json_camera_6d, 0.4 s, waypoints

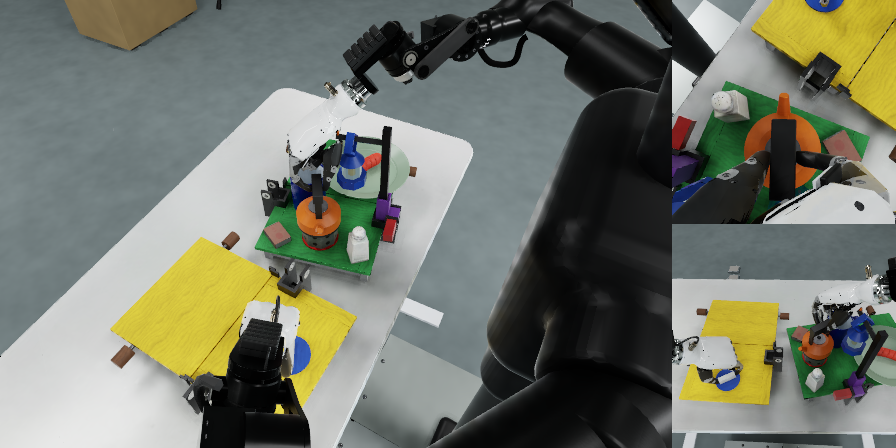R -33 -60 774, 4 91 42, -100 8 -7, 18, tips -17 122 198, -18 160 214, -29 117 165, -49 121 160, -70 124 156. L -74 203 707, 17 63 76, -1 -77 64, 43, tips 19 98 206, 21 171 209, 30 114 157, 51 119 153, 72 124 149. Camera 697, 0 -64 -77
{"right": {"position": [-0.033, -0.060, 0.774], "rotation": [0.091, 0.416, -0.905, -0.995, 0.075, -0.066], "gripper": 0.018, "thumb": [-0.017, 0.122, 0.198], "index": [-0.018, 0.160, 0.214], "middle": [-0.029, 0.117, 0.165], "ring": [-0.049, 0.121, 0.160], "little": [-0.070, 0.124, 0.156]}, "left": {"position": [-0.074, 0.203, 0.707], "rotation": [-0.985, 0.118, 0.128, -0.008, -0.767, 0.642], "gripper": 0.043, "thumb": [0.019, 0.098, 0.206], "index": [0.021, 0.171, 0.209], "middle": [0.030, 0.114, 0.157], "ring": [0.051, 0.119, 0.153], "little": [0.072, 0.124, 0.149]}}

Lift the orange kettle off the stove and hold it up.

{"right": {"position": [-0.032, -0.070, 0.763], "rotation": [0.088, 0.416, -0.905, -0.995, 0.082, -0.059], "gripper": 0.000, "thumb": [-0.017, 0.122, 0.198], "index": [-0.018, 0.159, 0.214], "middle": [-0.029, 0.117, 0.165], "ring": [-0.049, 0.121, 0.160], "little": [-0.070, 0.124, 0.156]}, "left": {"position": [-0.075, 0.192, 0.695], "rotation": [-0.985, 0.117, 0.128, -0.008, -0.768, 0.641], "gripper": 0.000, "thumb": [0.019, 0.098, 0.206], "index": [0.021, 0.171, 0.209], "middle": [0.030, 0.114, 0.157], "ring": [0.051, 0.119, 0.153], "little": [0.072, 0.124, 0.149]}}
